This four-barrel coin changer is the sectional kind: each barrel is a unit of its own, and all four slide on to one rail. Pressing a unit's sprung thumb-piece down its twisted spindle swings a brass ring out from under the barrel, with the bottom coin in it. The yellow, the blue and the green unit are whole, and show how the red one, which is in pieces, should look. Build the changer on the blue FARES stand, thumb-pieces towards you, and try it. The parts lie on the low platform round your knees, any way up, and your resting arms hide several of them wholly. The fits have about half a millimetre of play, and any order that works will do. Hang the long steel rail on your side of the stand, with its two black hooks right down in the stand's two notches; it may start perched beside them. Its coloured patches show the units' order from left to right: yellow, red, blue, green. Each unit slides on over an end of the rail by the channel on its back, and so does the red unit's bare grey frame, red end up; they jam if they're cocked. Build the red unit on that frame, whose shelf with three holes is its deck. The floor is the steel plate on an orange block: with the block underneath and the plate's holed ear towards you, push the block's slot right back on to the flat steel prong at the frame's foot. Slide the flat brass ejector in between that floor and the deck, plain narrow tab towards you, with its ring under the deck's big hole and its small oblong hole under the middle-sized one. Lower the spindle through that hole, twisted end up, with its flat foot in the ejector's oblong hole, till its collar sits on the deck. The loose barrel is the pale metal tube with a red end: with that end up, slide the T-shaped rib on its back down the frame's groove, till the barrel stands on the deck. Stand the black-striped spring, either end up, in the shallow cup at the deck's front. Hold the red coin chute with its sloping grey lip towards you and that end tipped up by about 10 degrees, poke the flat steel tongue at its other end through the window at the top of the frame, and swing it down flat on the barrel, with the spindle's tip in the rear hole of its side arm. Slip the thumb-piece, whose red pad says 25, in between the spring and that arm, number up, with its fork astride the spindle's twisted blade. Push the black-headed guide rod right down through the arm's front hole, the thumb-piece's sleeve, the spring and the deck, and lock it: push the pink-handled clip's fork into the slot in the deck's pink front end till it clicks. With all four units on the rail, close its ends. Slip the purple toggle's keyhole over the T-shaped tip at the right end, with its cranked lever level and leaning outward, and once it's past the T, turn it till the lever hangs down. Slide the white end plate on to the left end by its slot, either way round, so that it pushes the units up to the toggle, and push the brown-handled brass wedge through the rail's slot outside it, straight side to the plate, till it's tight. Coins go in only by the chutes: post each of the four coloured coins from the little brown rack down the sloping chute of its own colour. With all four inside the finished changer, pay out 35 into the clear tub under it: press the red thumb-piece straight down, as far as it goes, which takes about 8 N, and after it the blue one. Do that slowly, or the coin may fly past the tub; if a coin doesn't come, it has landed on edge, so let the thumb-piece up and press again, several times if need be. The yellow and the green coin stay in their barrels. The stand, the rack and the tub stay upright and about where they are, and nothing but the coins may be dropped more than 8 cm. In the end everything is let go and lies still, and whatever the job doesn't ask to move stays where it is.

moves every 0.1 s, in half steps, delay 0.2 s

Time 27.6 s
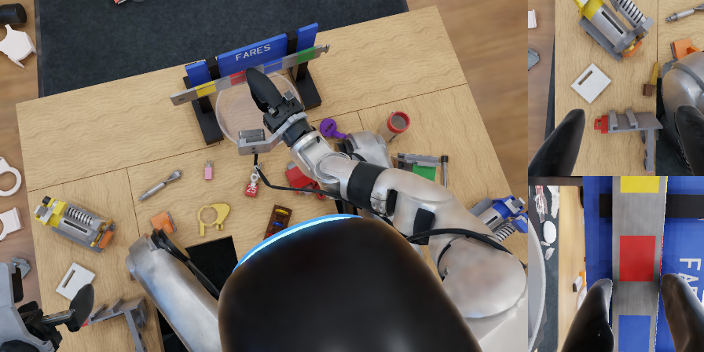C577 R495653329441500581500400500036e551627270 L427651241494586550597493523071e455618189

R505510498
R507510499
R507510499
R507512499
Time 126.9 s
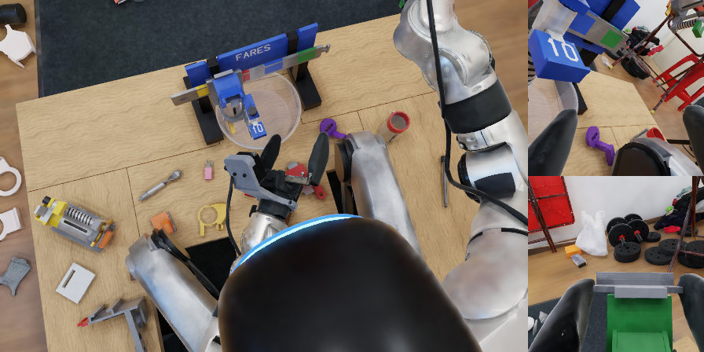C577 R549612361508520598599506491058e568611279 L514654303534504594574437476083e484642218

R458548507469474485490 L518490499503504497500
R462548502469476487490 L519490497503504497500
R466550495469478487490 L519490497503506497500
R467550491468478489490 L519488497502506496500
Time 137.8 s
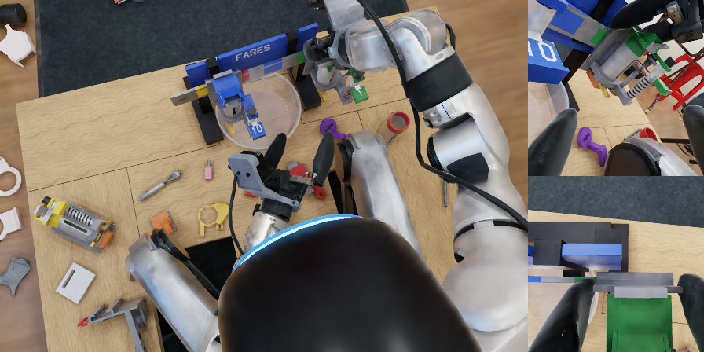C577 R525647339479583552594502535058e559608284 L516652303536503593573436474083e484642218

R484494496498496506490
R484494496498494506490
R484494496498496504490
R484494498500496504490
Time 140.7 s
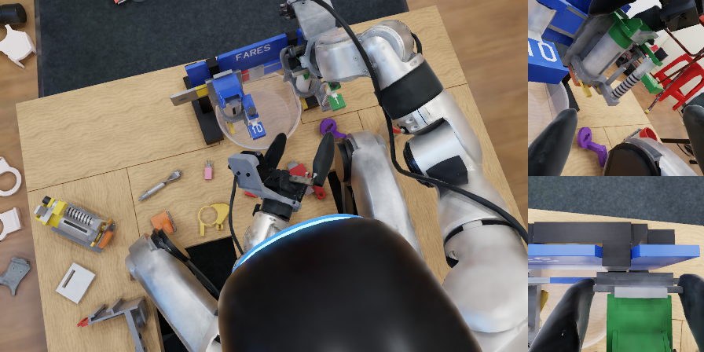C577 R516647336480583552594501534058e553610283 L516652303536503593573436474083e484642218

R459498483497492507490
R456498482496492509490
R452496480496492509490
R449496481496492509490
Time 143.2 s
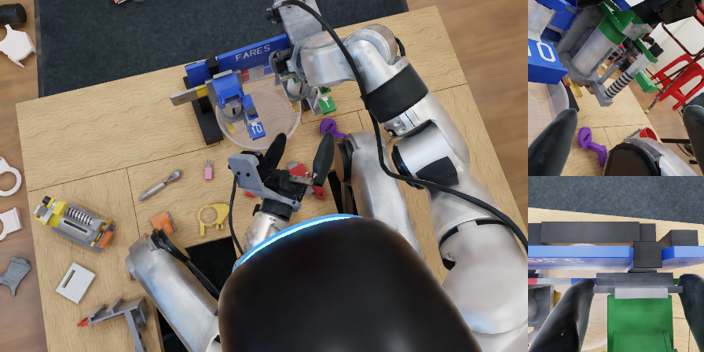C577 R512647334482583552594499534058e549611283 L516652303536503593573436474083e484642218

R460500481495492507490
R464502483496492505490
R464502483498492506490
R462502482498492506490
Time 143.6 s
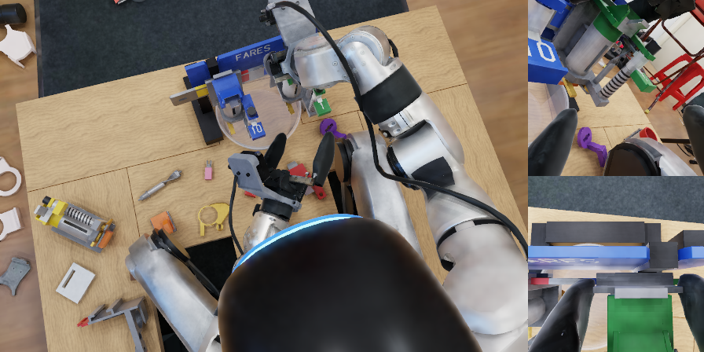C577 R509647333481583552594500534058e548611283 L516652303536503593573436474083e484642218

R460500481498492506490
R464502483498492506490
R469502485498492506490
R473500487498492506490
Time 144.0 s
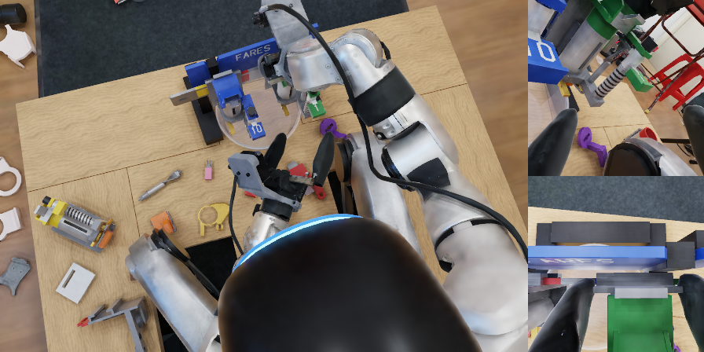C577 R507647333481583552594500534058e546611283 L516652303536503593573436474083e484642218

R475500488498492506490
R475502488498492506490
R475502488498492506490
R475500488498492506490
R475500488498492506490
R475502488498492506490
R480502490498494504490
R486500492499496502490
R492500494500498500490
R494502498
R493500497
R493502495
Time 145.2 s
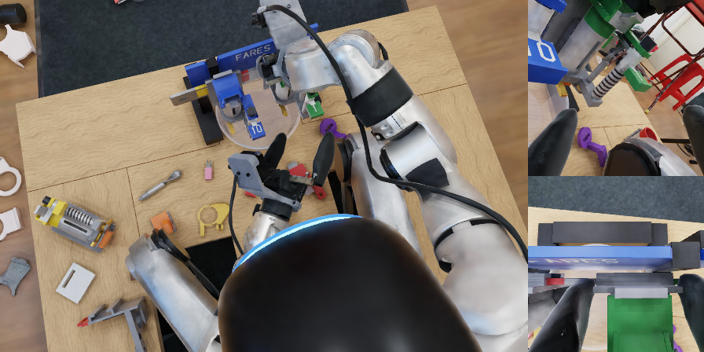C577 R507647333481583552594500534058e546611283 L516652303536503593573436474083e484642218

R493502495
R493500497
R493500497
R493500495
R493502495
R493500497
R493500497
R493502495
R493502495
R493500497
R493500497
R493502495
R493502495
R493500497
R493500497
R493502495
R493502495
R493500497
R493500497
R493502495
R493500495
R493500497
R493502495
R493502495500498500514
R493500497500498500512
R493500495500498500509
R496506494
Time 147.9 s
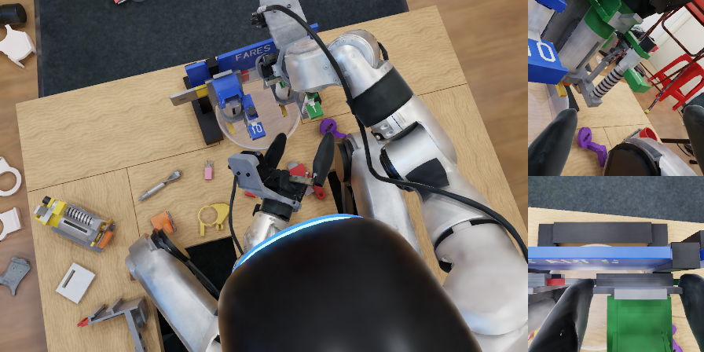C577 R507647333481583553594501533068e546611283 L516652303536503593573436474083e484642218

R497508492
R497508492
R497508492
R497508492
R497508492
R497508492
R497508492
R497508492
R498506495
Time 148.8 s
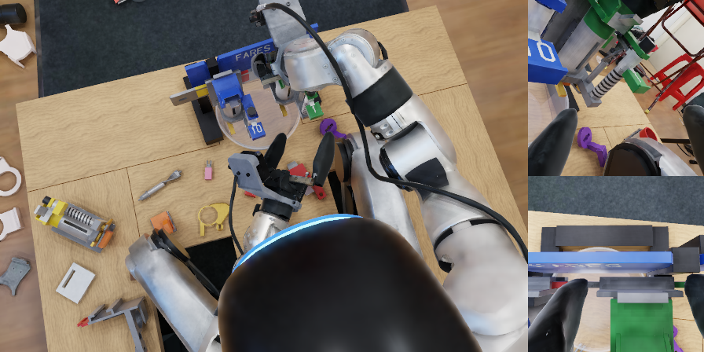C577 R506646333480583553594501534069e546611283 L516652303536503593573436474083e484642218

R500504496
R499504497
R499504497
R501504498
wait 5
R509478484 L489508489497510507500
R517452470 L479514478495522513500
R510448470 L482510480495524511500
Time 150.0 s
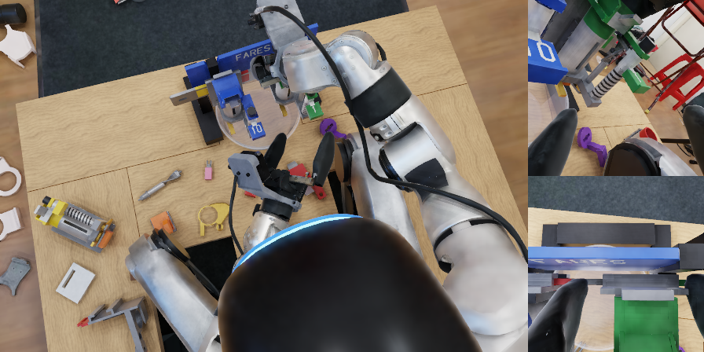C577 R507646331482583552594499534069e546612283 L515654301539505592573438472083e482642217

R524452499506502500490 L478502480496522509500
R543460526512508496490 L466502477495520511500
R558462539514512493494 L457506474494520515500
R561460542516512493500 L442500483495508517500
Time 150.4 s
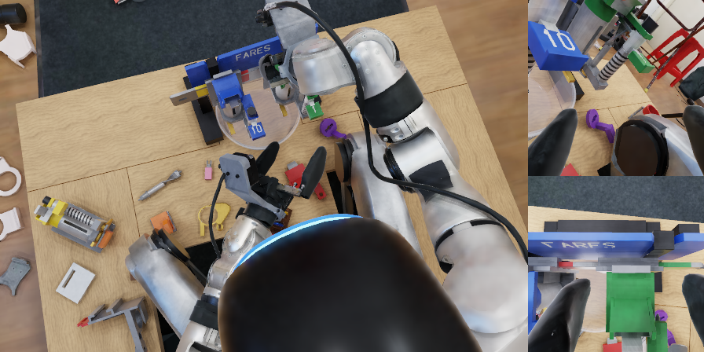C577 R513638331485582556595496532060e549611283 L510657296551513585574443465083e473640215

R562460543516512492500 L428496492498498521500
R562460543516512492500 L415494497499492523500
R540472529512508496500 L442496500500492515500
R543470526510508496500 L441494502500490515500
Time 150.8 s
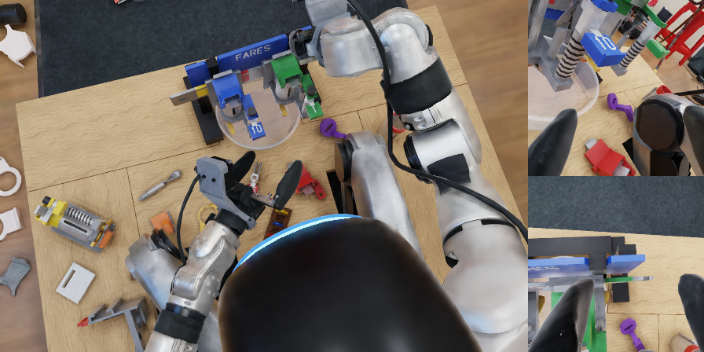C577 R522632338492577563596490525059e554609284 L500657294551521584579451464083e466637213

R553464528513510495500 L429492504501486518500
R568456534516514492500 L413490501501482524500
R544470524510510496500 L438490503502486516500
R546468521510508496500 L438486503504486517500
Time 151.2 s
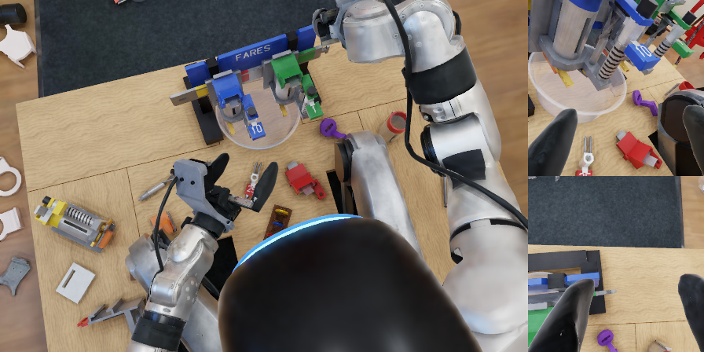C577 R531627342498573568597485519059e557605285 L490657293543526586586460469083e461634211

R556460523511510494500 L428484501503486519500
R571450527515514491500 L414482499503482525500
R544466518510510496500 L436484502504486517500
R550472516509510495500 L438480503504486517500
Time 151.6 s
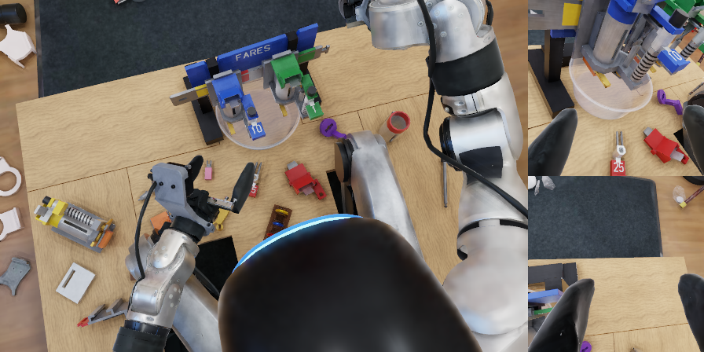C577 R540621346505568573597479513059e561602285 L480656293535530589592470475083e458631208

R563470519511510494500 L428478501504484521500
R582466523513512490500e541468491 L415472497504482528500
R554480516507508492500 L438478498505486519500
R525522508497498497500 L438474498505486519500
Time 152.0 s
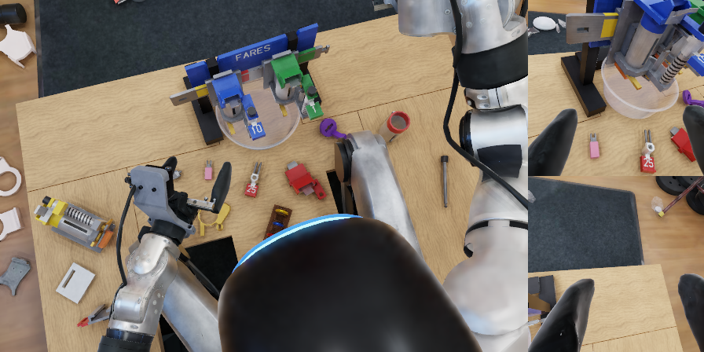C577 R551615350512562577596474506059e566599284 L470654292524533591596481482083e454627206

R506562502487490501500 L430468497506484522500
R511576505485488500500 L418462495506482528500
R503576499485488500500 L418458495506482528500
R497574492484488502500 L419454493506482528500
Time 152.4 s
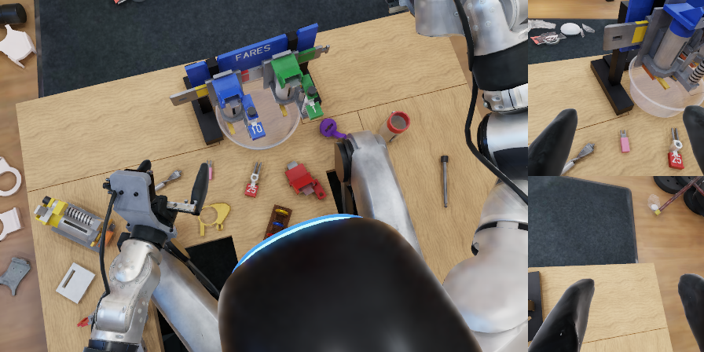C577 R552626350506568573596475515059e569599283 L461651290514535593599492488083e452623203

R487574488485488505500 L419452493508482529500
R492548493490494503500 L441462497507486520500
R491546490490494503500 L442458498506486522500
R489556485487492505500 L436452493506484526500
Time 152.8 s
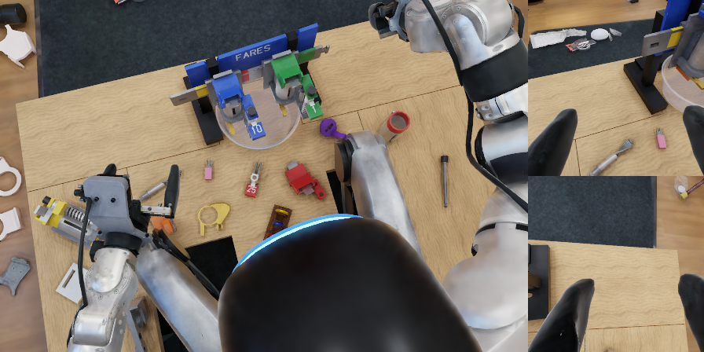C577 R549637347500575566594478525059e569602282 L451646288503535594600505495083e449618201

R485570479482488506500 L427446489505484530500
R493546486490492504500 L446456495507488520500
R494544482490494503500 L448450496509488521500
R491554475485492505500 L443444492507486525500
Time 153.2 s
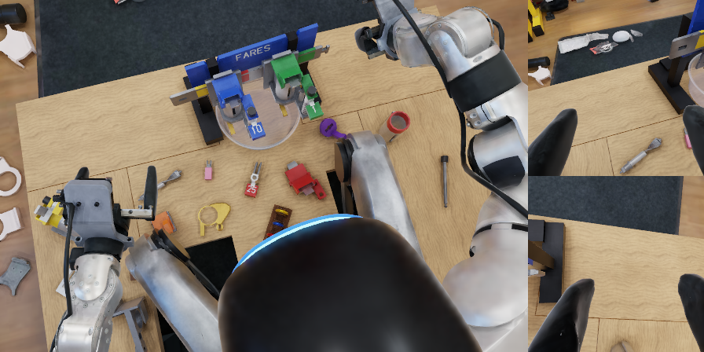C577 R546648343493581559593484533059e569605281 L444642286493535594599517502083e448614199

R482564469482488506500 L434436488507484531500
R492542482490492504500 L450446495508488523500
R495544476490492504500 L452442496511488522500
R491550468485492505500 L449436492509486525500
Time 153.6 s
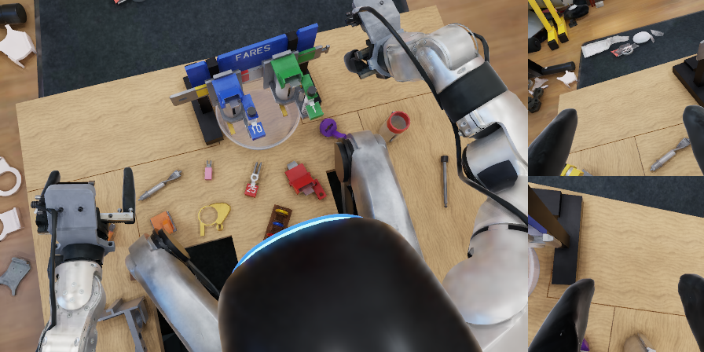C577 R543656338486585551591491540059e568607281 L437637284484533593596527507083e447609197

R486562460481490505500 L442428489509484532500
R493540475488494504500 L457438495510490523500
R497540471488494504500 L471454501509494515500
R494546461485490505500 L481468505507496509500
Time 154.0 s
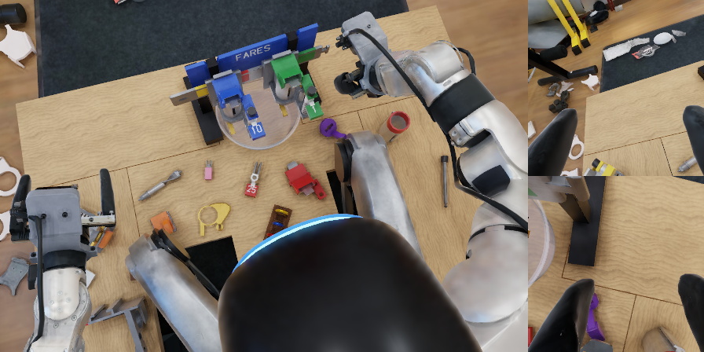C577 R539665332480589541588498547059e568610280 L431631281475529592592538513083e446606195

R490554455482490506500 L485474505505498509500
R495538470488492504500 L485476505503498508500
R498530473490496504500 L485476505503498508500
R501528472490496503500 L485476505504498506500
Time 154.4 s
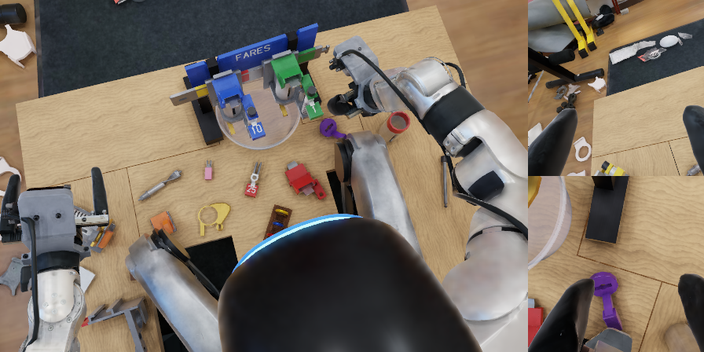C577 R537673324474592530585507553059e567613278 L430629281474528592591538514083e446605195

R498528473490496503500 L486478503504498506500
R498522480492496503500 L486478503506496507500
R501518483493498501500 L483478504506496507500
R503516486 L485478505504496506500
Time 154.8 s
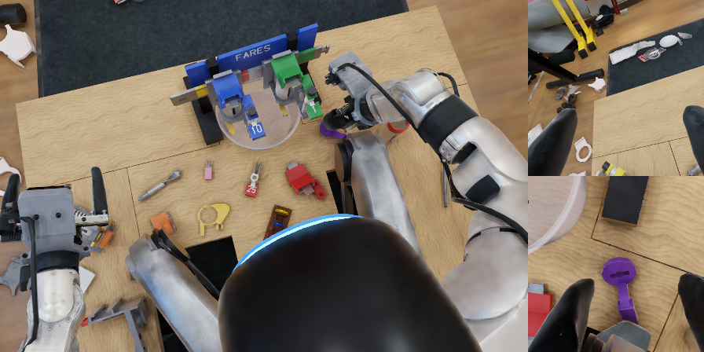C577 R535677319471593523583512555059e567614277 L430629281474528592591539514083e446605195

R505514487496500500500 L486478503503498508500
R505512489496498500500 L484480502503498508500
R502512490495498502500 L484478502504498506500
R504514491 L485476505504498506500
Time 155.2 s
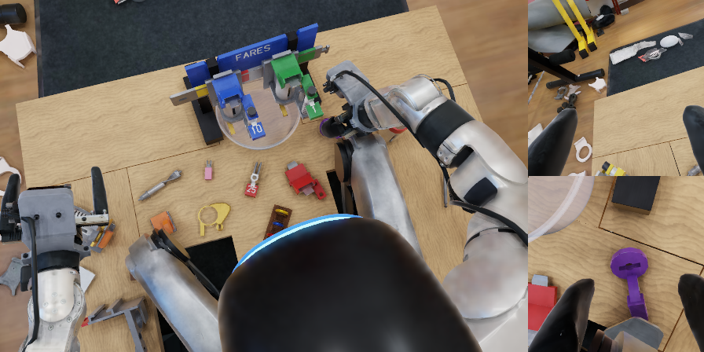C577 R535680317470593519581515556059e567615277 L431629281474528592591538514083e446605195

R504508495 L483476504504496506500
R506504500 L483478504503496508500
R506502502 L483478504505496509500
R506500502 L485478505506498507500
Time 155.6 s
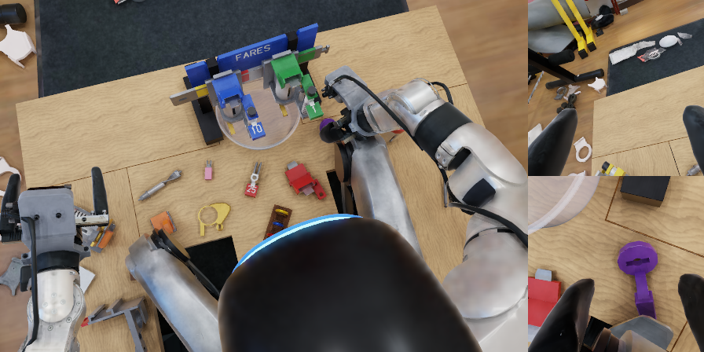C577 R534681315469593518581516556059e567616277 L430629281474528592591539514083e446605195

R506500502 L486478503504498506500
R506500502 L486478503504498506500
R506500502 L483478504504496506500
R507500503 L485478505504496506500
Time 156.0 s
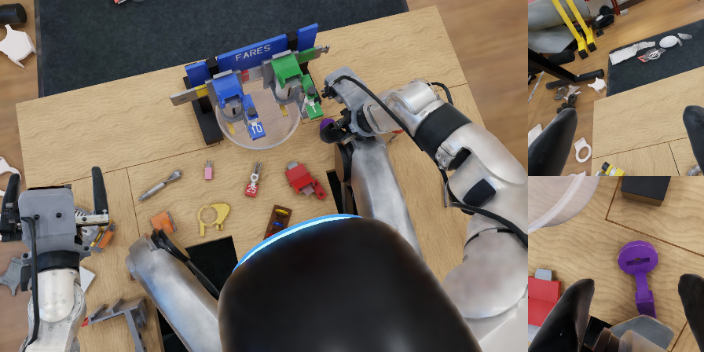C577 R534681315469593518581516557059e567616277 L431629281474528592591539514083e446605195

R505500504 L483480504504498506500
R505500504 L486480503503498508500
R505500504 L484480502503498508500
R505500504 L484480502504496506500
